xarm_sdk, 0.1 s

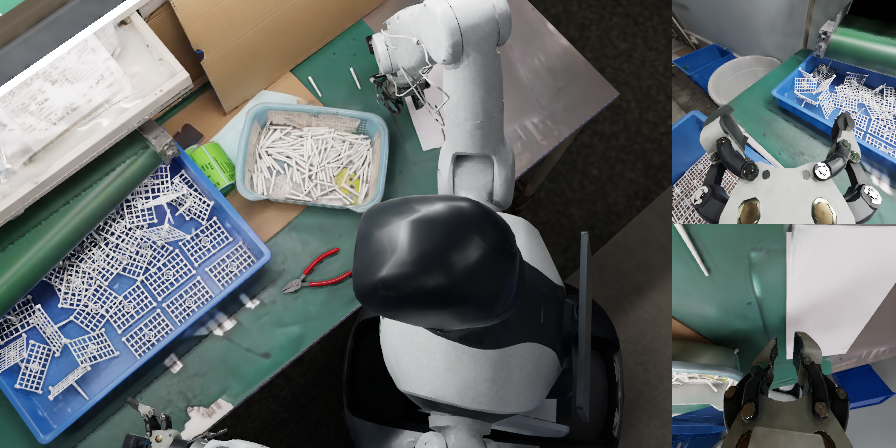R 117 -497 47, -10 -4 -99, -91 -40 11, 21. L 562 250 203, 96 -13 -24, -13 -99 3, 120. Camera 183 245 1694, 3 -27 -96, -99 -11 0
right.set_servo_cartesian([117.0, -497.1, 47.2, 173.9, 0.4, -66.6])
right.set_gripper_position(151)
left.set_servo_cartesian([562.0, 249.8, 202.6, 173.7, -76.1, -1.3])
left.set_gripper_position(850)

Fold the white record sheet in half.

right.set_servo_cartesian([109.7, -504.9, 86.5, 177.3, 0.0, -66.6])
right.set_gripper_position(256)
